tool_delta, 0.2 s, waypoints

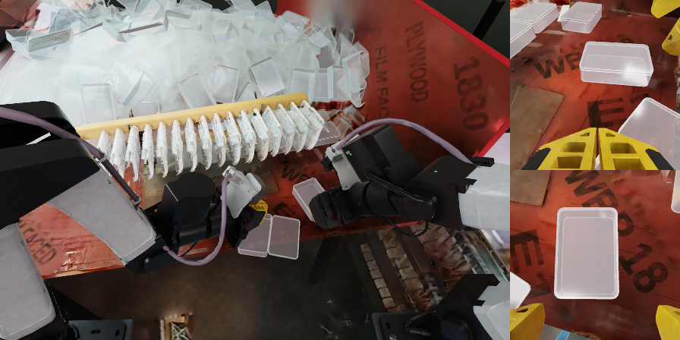R 164 489 325, -23 84 50, 90 -1 43, 74. L 17 509 323, 78 38 49, 53 0 -85, 0. Camera 554, 1 77 64, 100 -1 0

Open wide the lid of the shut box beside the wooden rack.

R500499508501501499499 L509502504499503500500
